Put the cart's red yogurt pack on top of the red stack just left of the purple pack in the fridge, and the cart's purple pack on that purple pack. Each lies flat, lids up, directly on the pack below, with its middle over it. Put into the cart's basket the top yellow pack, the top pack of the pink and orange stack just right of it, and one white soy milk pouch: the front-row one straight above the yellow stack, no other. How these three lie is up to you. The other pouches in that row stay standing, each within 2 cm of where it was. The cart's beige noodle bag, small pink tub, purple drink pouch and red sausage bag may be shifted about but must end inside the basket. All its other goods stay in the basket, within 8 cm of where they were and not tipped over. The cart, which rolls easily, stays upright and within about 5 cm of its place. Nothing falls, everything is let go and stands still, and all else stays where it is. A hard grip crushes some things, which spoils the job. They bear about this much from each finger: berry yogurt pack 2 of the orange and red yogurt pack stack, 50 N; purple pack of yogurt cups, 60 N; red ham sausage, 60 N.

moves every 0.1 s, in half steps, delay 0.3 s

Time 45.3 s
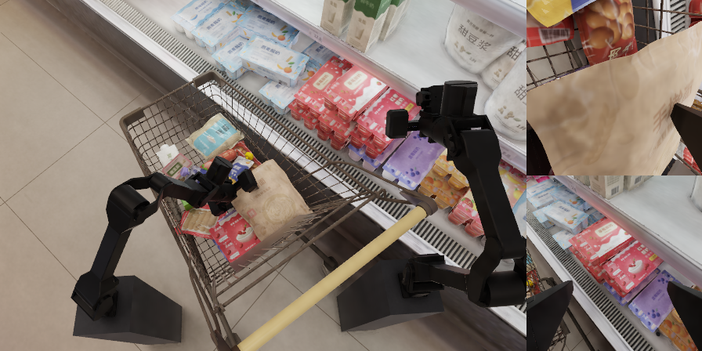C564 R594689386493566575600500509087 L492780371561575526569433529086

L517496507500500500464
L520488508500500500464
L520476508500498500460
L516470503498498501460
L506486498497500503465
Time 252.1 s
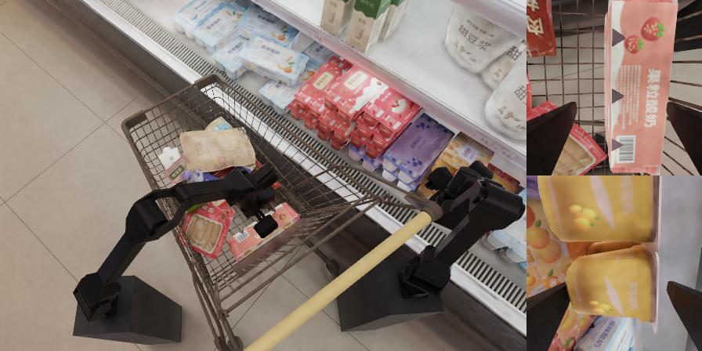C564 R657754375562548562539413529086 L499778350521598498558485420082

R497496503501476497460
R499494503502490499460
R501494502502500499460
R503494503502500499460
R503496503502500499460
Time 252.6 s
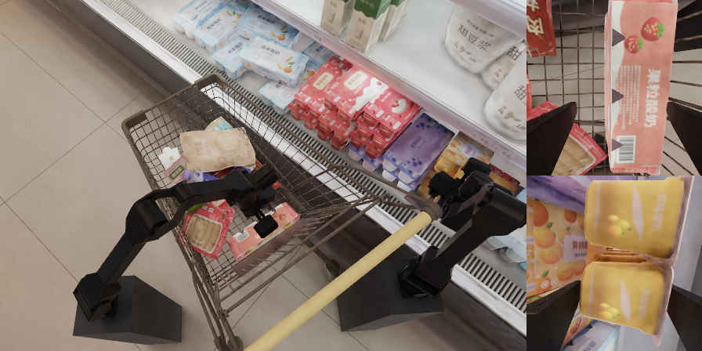C564 R656754377548549573526413542067 L499778350521598498558485420082

R501494504502500499460
R503494501
R503494501
R494476494
R487454485
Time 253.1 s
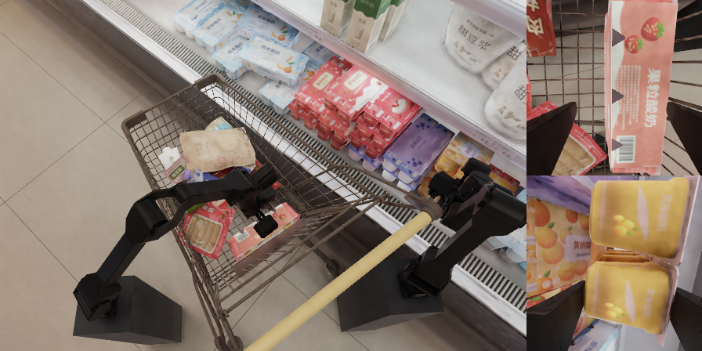C564 R656754377548550572527413542062 L499778350521598498558485420082

R484442482
R482442483
R484440482
R486440482
R484440482
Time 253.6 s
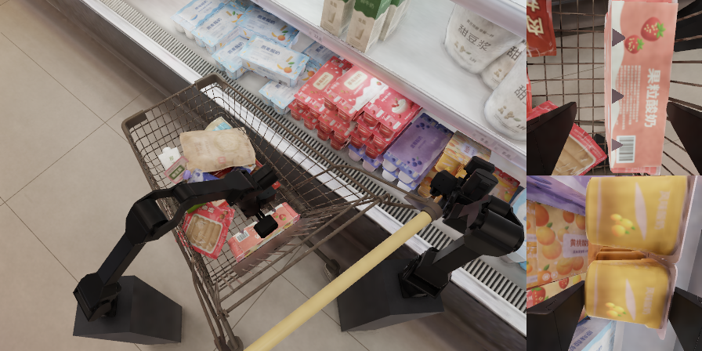C564 R653746374548551572527414543061 L499778350521598498558485420082

R482438483
R488462489
R497484497
R501496502
R501494502
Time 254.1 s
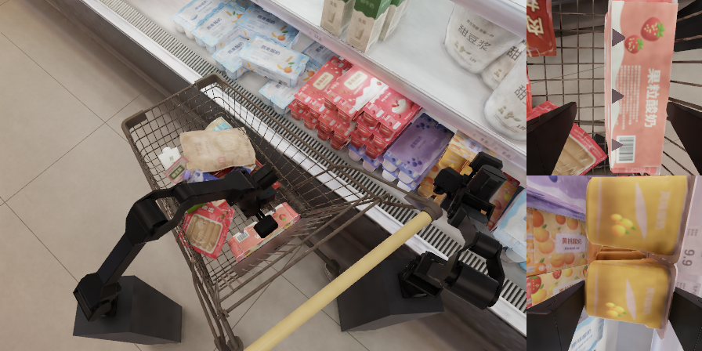C564 R649733369547551572527414543061 L499778350521598498558485420082

R503494501
R501494502
hold
hold
hold
hold
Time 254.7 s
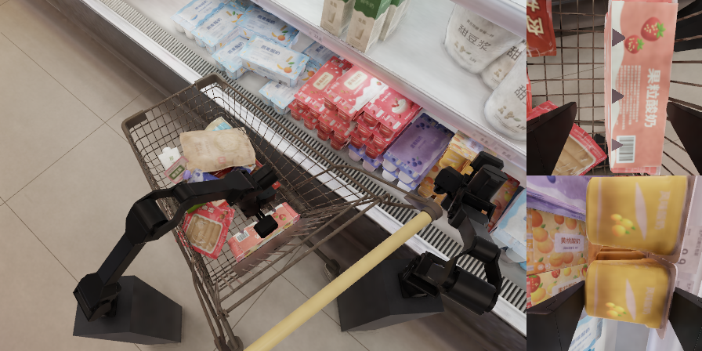C564 R649732369548550572527414542061 L499778350521598498558485420082

hold
R502500499
R505500496494502502490
R505498496491502503490
R506500494487502506490
R508502491485504507490
R507500489484504508490
R504496486482504508490
R502494480480506509490
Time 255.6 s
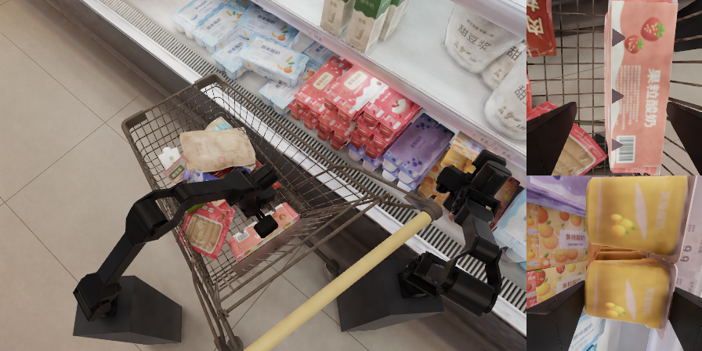C564 R650731368547556568530417547061 L499778350521598498558485420082

R500492475478506509490
R501490470476504510490
R497486465477504512490
R493482460477506512490
R490480457474506511490
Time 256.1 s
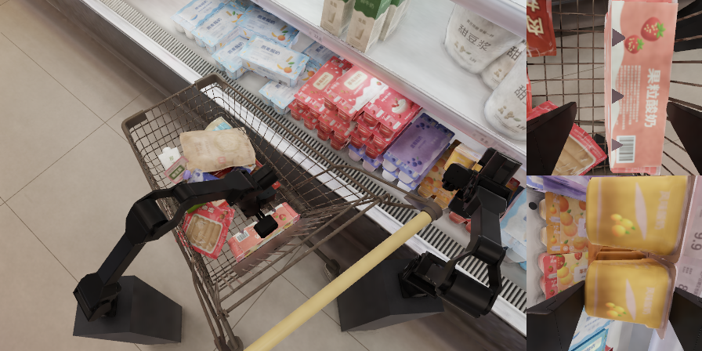C564 R651730363546570555538429559061 L499778350521598498558485420082

R486478452472504511490
R482476447475504513490
R479474444475504513490
R475474443475504513490
R474472441475504513490
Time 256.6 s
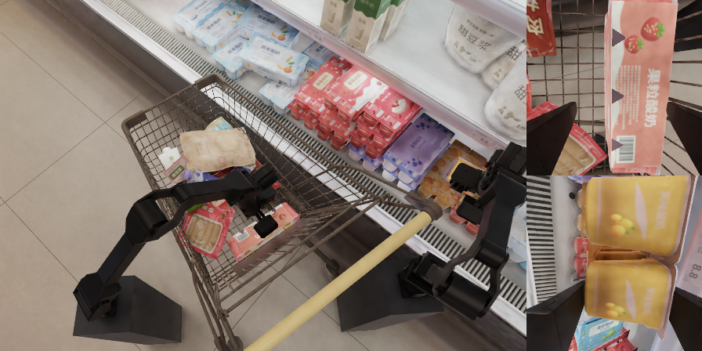C564 R649724353540584537547447570061 L499778350521598498558485420082

R472472442475504513490
R472470442477502512490
R473472444478502509490
R472476448482502508490
R474478454484502508490
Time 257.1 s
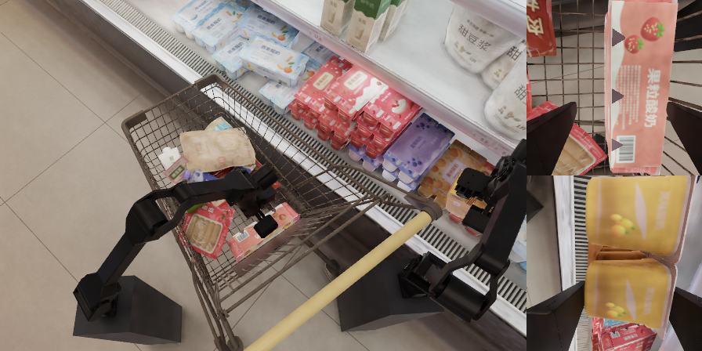C564 R643715339532593518553466577061 L499778350521598498558485420082

R478480459486502509490
R482484466488502508490
R485490473489500506490
R491496484492500503490
R496500493
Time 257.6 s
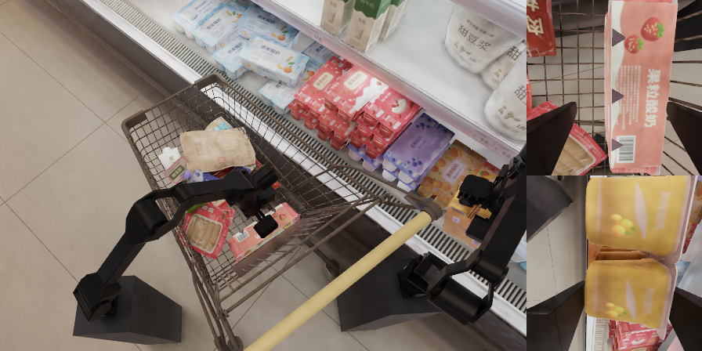C564 R637709328527596506556479580061 L499778350521598498558485420082

R499502496
R497504497
R497504497
R497504497
R499504498
hold
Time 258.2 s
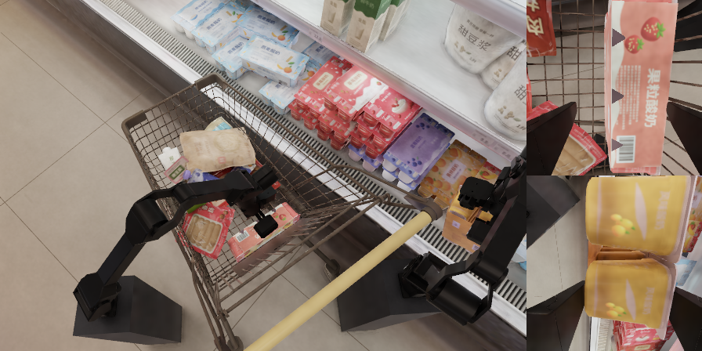C564 R636707326526597503556482581061 L499778350521598498558485420082

hold
R498480520513494496490
R487424570549476482490
R459346612589456469490
R421284610612442463490
R399274565608442469490
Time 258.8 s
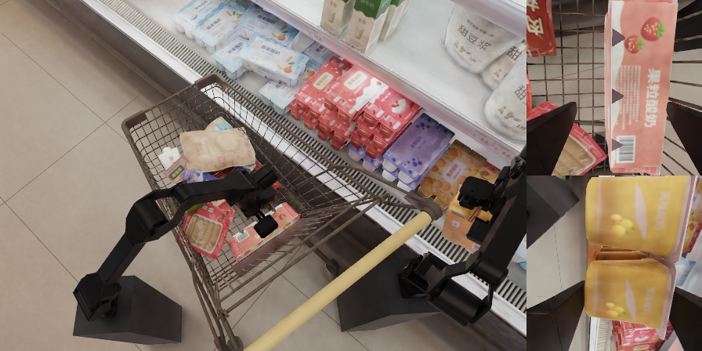C564 R636705328528596509554477581061 L499778350521598498558485420082

R418334519574458482490
R462424500534482493490
R494484500508496497490
hold
hold
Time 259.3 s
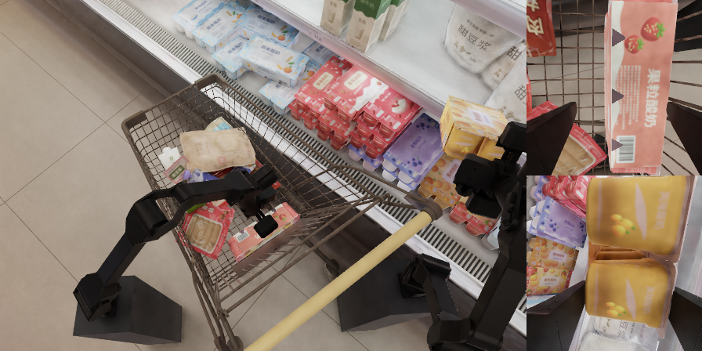C564 R618662345526553581513415552061 L499778350521598498558485420082

R498496501
R498496501
R499496503
hold
hold
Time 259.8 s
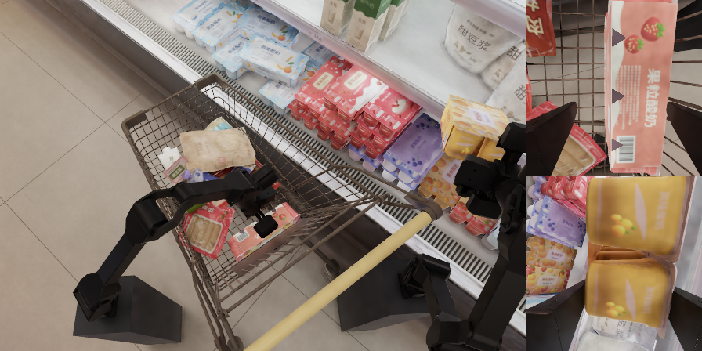C564 R618662345527553581512415551061 L499778350521598498558485420082

hold
hold
hold
R497498505502498499490
R485494520506490500490
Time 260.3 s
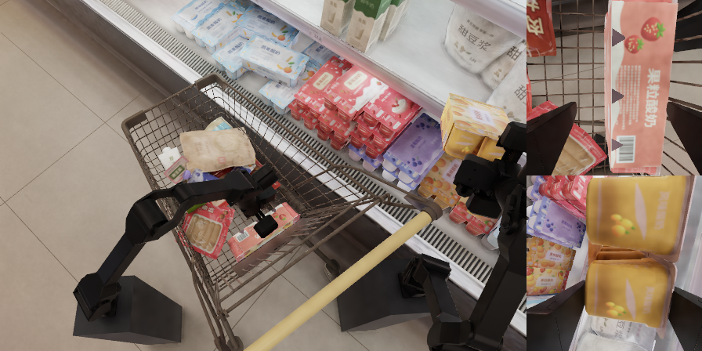C564 R618662345526552581512415551061 L499778350521598498558485420082

R470490542510478499490
R450484559516466497490
R428480568520458498490
R405476569525452498490
R382474564527446499490
R363474551528442501490
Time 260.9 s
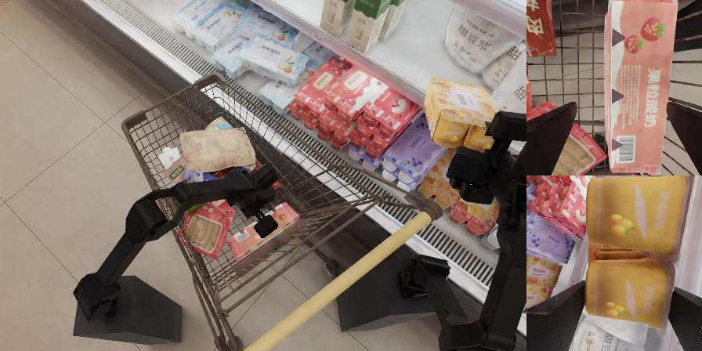C564 R611659354512545589503411545061 L499778350521598498558485420082

R351474534529440505490
R346474511528440508490
R350478491527444510490
R362478472525448511490
R380482462521454512490
